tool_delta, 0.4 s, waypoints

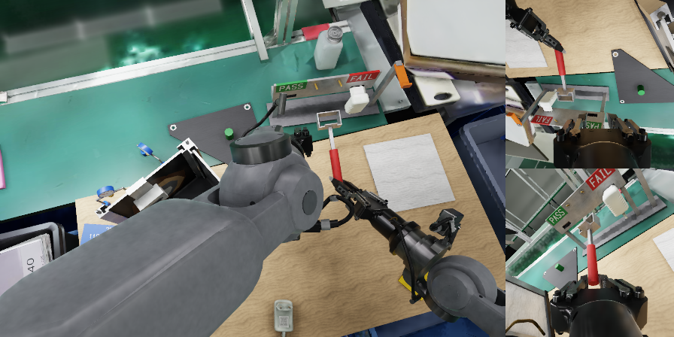R 179 688 182, -55 43 72, 75 64 18, 18. L 58 551 236, 14 81 57, -98 21 -5, 36. Camera 768, 0 96 29, 100 0 0

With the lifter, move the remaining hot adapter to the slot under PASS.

R504409538502515484482 L532499504497499499501
